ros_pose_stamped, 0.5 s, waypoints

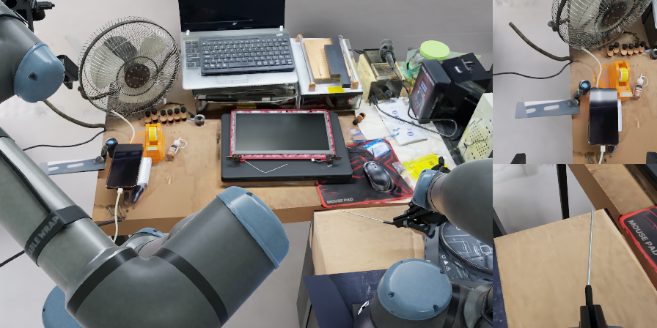R 236 -375 79, 20 64 -74, 95 -31 -1, 7. L 374 367 413, 46 -1 -89, -1 -100 1, 88. Camera -391 25 1032, 66 -4 -75, -6 -100 0
right_pose: {position: {x: 0.2360, y: -0.3750, z: 0.0791}, orientation: {x: -0.755, y: -0.548, z: -0.290, w: 0.215}}
right_gripper: {position: 0.0066}
left_pose: {position: {x: 0.3741, y: 0.3665, z: 0.4129}, orientation: {x: 0.971, y: -0.002, z: 0.239, w: 0.007}}
left_gripper: {position: 0.0875}

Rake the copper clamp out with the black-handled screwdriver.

right_pose: {position: {x: 0.2360, y: -0.3750, z: 0.0591}, orientation: {x: -0.753, y: -0.549, z: -0.293, w: 0.215}}
right_gripper: {position: 0.0001}
left_gripper: {position: 0.0876}
